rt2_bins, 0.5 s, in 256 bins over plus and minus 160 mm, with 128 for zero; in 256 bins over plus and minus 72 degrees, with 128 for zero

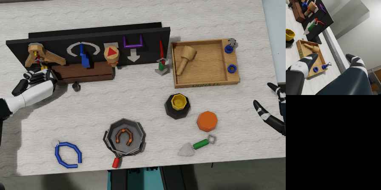R 443 -318 259, 76 63 -14, 48 -40 78, 58, tips -5 53 202, 1 123 199, -12 80 139, -35 88 135, -57 99 133. L 606 310 117, 94 -1 -33, -6 -99 -12, 19, tips -15 88 186, -7 160 172, 5 111 123, 28 117 119, 51 127 115. Camera 150 28 1231, 30 -2 -95, -6 -100 0

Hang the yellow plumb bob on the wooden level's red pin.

0 128 128 128 128 128 128 89 128 128 128 128 128 128 128 128 128 128 128 128 128 128 128 127 127 129 128 128 128 180 128 127 128 128 128 128 128 128 128 128 128 128 128 128 128
